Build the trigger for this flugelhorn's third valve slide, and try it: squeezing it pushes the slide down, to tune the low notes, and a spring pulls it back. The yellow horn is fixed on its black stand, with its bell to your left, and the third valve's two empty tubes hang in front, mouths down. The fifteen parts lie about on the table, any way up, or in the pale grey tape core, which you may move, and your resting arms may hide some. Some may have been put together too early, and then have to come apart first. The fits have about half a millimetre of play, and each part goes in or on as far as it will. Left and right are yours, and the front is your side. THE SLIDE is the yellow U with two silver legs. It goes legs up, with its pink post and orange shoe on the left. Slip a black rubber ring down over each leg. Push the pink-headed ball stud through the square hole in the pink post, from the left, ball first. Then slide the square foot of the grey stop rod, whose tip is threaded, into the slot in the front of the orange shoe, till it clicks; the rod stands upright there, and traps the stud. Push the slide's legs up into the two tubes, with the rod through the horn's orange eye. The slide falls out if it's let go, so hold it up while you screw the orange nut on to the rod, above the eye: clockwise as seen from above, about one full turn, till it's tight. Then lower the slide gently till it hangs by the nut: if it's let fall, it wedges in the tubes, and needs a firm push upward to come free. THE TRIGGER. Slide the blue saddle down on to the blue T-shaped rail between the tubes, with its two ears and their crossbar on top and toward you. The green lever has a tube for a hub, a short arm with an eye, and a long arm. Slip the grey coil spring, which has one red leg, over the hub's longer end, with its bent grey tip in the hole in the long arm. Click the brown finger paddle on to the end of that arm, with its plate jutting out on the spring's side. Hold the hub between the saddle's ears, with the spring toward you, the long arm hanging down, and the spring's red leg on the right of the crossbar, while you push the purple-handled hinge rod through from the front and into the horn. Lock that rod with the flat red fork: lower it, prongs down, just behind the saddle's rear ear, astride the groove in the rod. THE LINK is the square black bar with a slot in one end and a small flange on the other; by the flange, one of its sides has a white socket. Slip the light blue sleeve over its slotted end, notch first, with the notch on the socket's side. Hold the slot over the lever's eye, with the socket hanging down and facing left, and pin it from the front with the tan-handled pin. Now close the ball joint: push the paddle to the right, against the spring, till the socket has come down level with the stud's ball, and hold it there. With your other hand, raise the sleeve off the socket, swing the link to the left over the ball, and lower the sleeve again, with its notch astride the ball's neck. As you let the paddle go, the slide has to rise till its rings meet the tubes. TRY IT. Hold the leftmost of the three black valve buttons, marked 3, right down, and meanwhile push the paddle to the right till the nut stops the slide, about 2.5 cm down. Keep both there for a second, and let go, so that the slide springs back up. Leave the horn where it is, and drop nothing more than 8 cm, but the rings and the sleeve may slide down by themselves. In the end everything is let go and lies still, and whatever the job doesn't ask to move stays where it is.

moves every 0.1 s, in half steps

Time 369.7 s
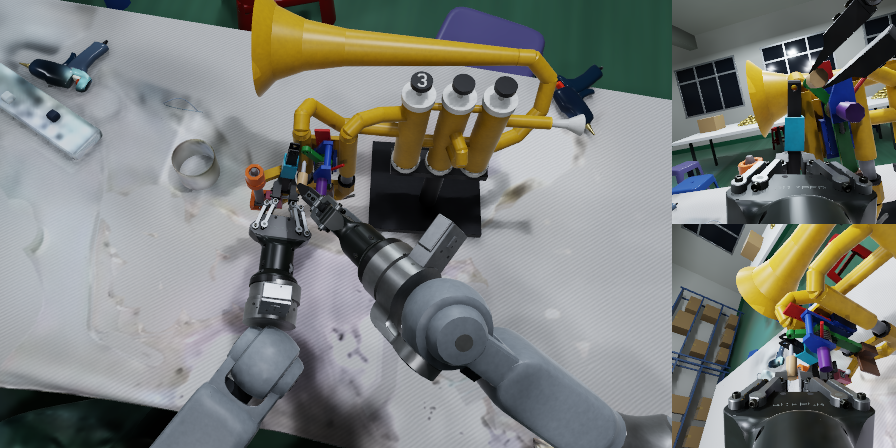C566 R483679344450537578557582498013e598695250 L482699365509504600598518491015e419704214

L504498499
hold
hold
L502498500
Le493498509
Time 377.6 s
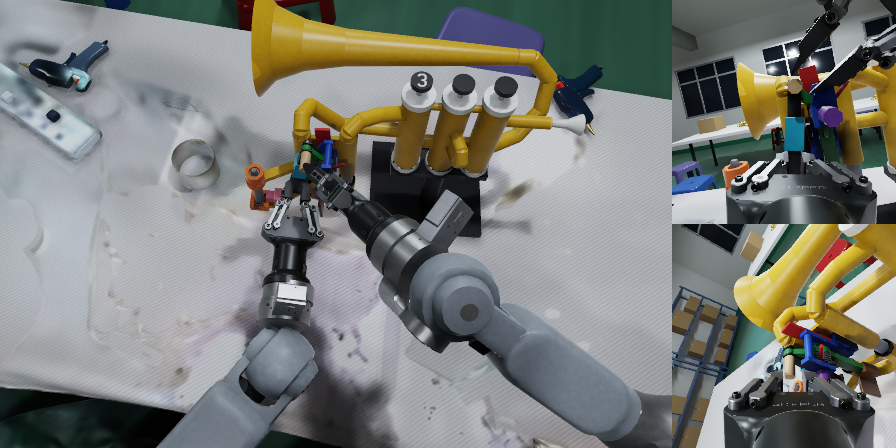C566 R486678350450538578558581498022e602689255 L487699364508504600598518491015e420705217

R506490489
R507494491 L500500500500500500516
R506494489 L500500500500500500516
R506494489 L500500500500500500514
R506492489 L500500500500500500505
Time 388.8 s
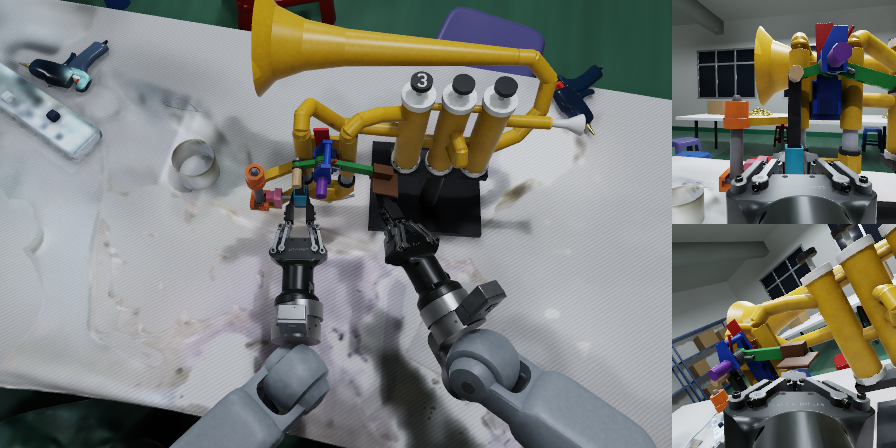C566 R510699352460497592580547537000e617691229 L486714363503501600600497497021e420706220

L502502500500500500480
L502502500500500500480
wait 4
L500496500
L500490500
L500484500
L498480500
L496478501
L496474501
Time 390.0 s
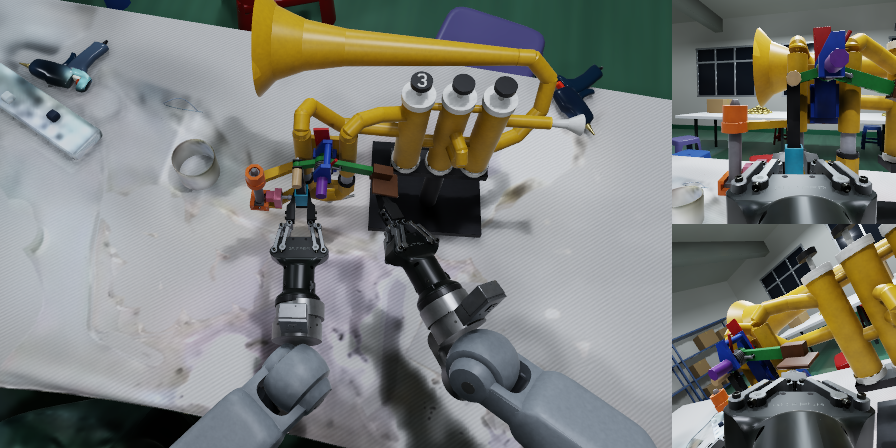C566 R510699352460497592580547537000e617691229 L486713362503503600600497497021e420706219

L496478501
L496486501
L496492503
L496492503
L496494503
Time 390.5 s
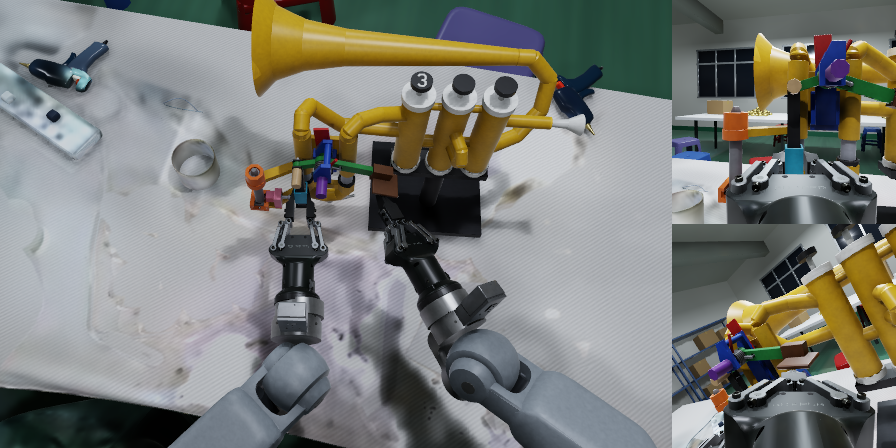C566 R510699352460497592580547537000e617691229 L486710362503502600600496497021e420706219

L498496502
hold
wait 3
L496500499501502506490
L490500500500504514490
L488502500497506519490
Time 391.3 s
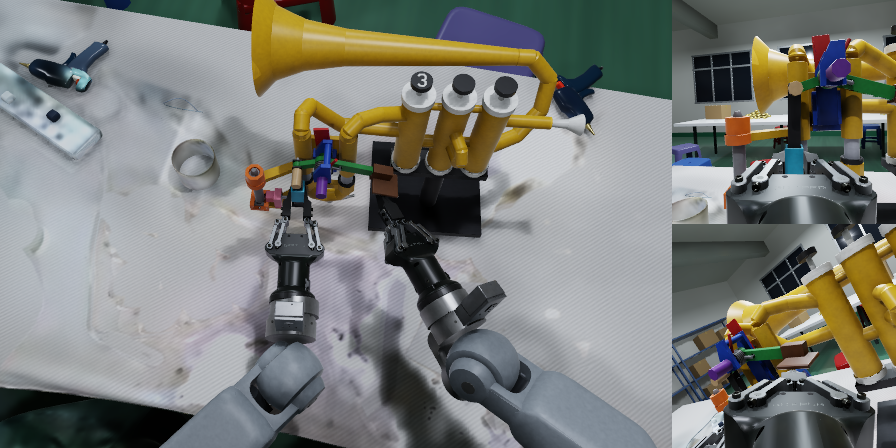C566 R510699352460497592580547537000e617691229 L485710363505502600600503495021e417704220

L490500500499506516490
L490498500499506516490
L490500500499506516490
L494498499499502508490
hold
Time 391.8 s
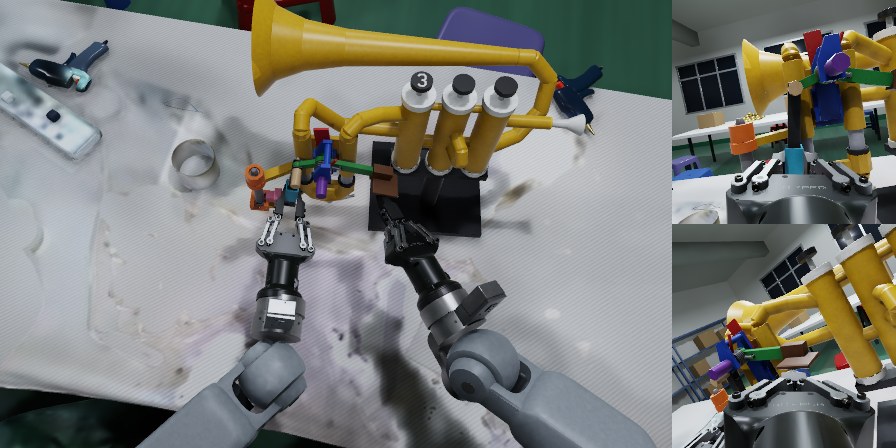C566 R510699352460497592580547537000e617691229 L483710363508503600599515491021e411701221

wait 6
R498506500
R496512501
R496510499
R496508499
R498506498 L500502502500500500514
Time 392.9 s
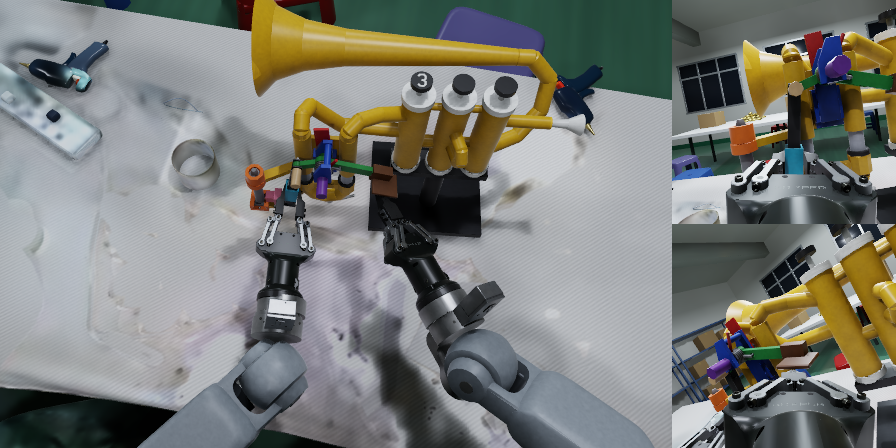C566 R510700353460497592580547537000e617691229 L483710362508503600599514492022e411702221

R498504498 L500502502500500500510
R497504496 L500502500500500500508
R497504496
R498504498
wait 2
L499502482
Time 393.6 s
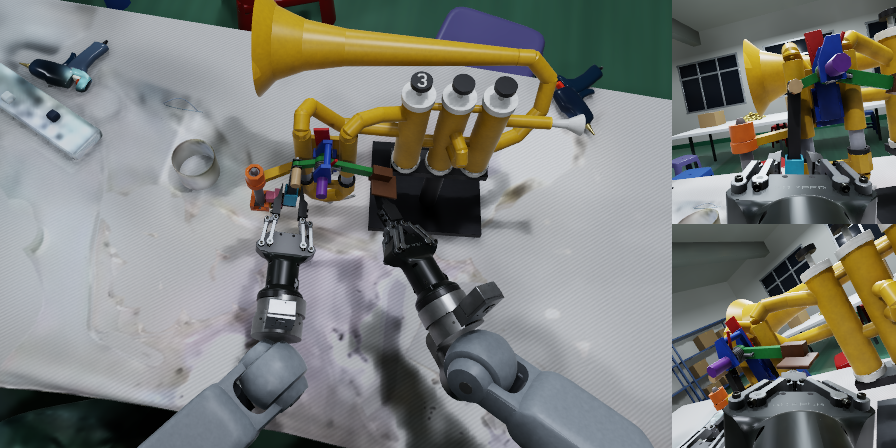C566 R510700352460497592580547537000e617691229 L483710362508503600599514492030e411701221

L496506468
L498510466
L499506472
L500504478
L501502482
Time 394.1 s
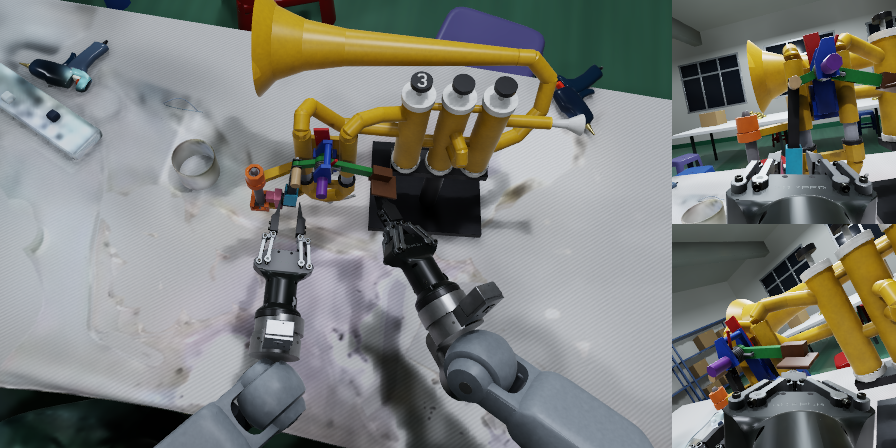C566 R510701352460497592580547537000e617691229 L482711355508503600599514492030e409700216

L499502484
L500502486
L500502486
L500502486
L500502486
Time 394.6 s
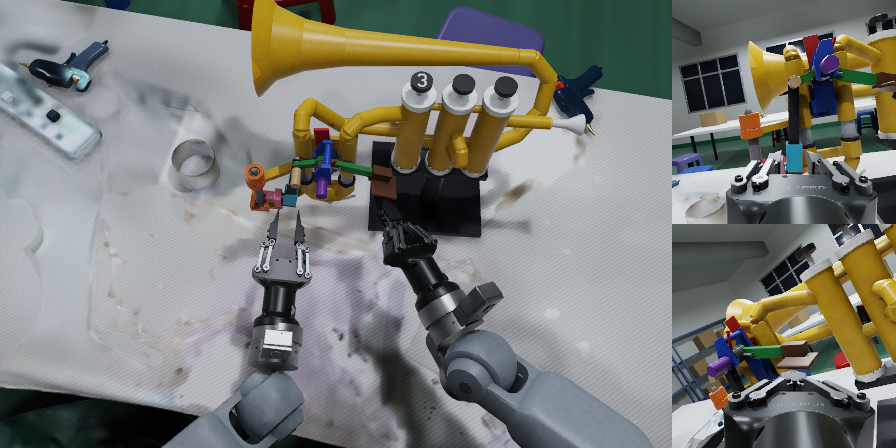C566 R510701352460497592580547537000e617691229 L482712352508503600599514492030e408698214

L501502492
hold
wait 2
R506486501
R512472500
R513472502
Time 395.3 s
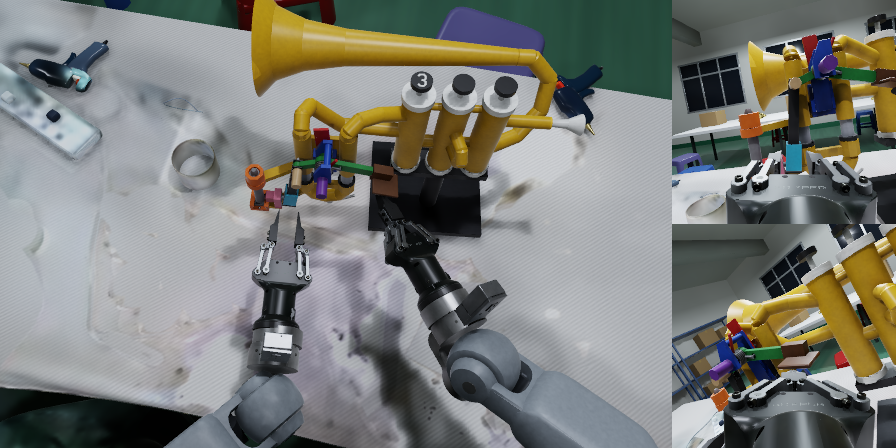C566 R510699352460498591580547537000e618690229 L482712352508503600599514492030e408698214

R507482503
R521496494
R535498490
R541502489
R533500490
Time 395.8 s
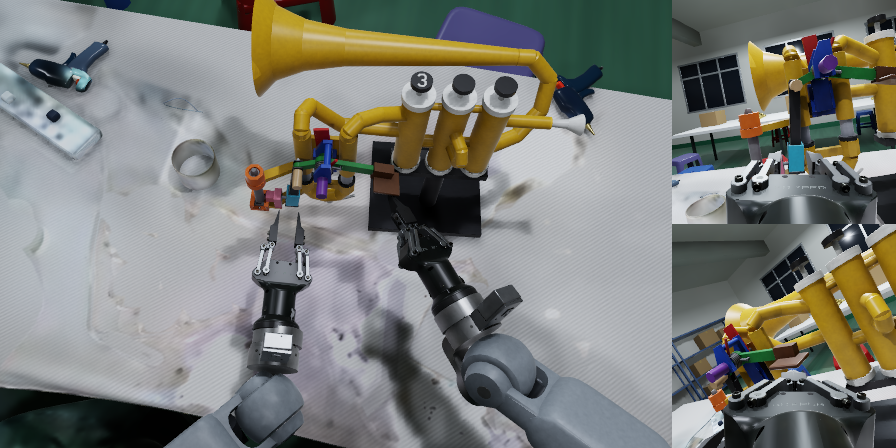C566 R515699350459498591580547537000e621688226 L482712352508503600599514492030e408698214

R527500493
R521498494
R519498495
R520498497
R517504495
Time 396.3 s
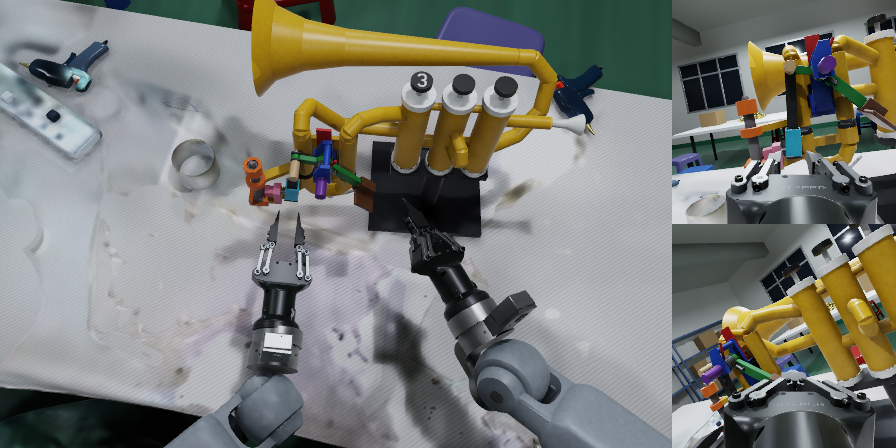C566 R520699349460497592580547537000e624686223 L482712352508503600599514492030e408698214

R517504493
R513502494e504500485
R508500499e500502488
hold
hold
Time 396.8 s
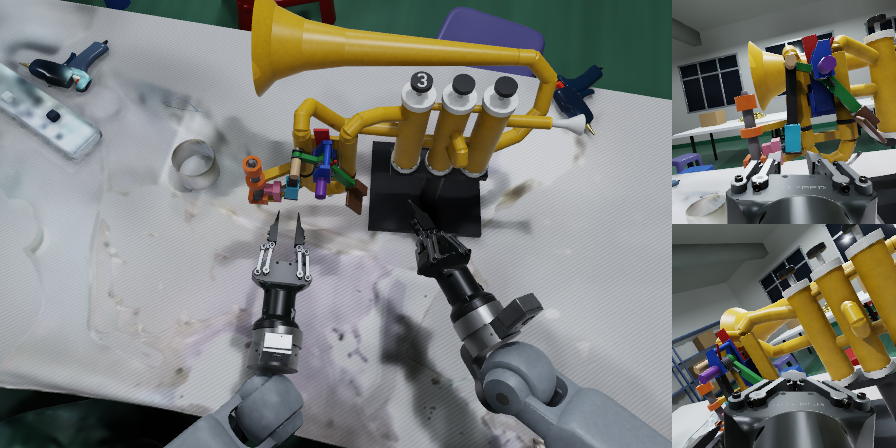C566 R522699348460497592580547536000e625686221 L482712352508503600599514492030e408698214

hold
hold
R501492504501496492500 L504500497501504504470
R501482508503492483500 L508500497501506508470
R506456523505488473500 L517502493502510510481
R507442531506486466500 L525502490502512512500
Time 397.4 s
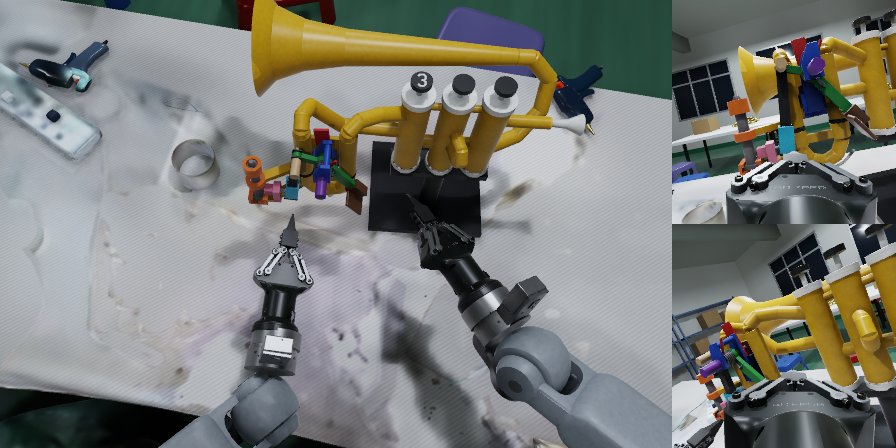C566 R522696350453503588583535543000e628681224 L484712350513502599597520487000e405697215

R511426539508486466500 L525502490502512512500
R508428537508486466500 L527502489502512512500
R506450525507492481500 L517502495501508508500
R507452527507492481500e506478525 L517502495501508506500
R505452532503486471500 L523502494502510510500
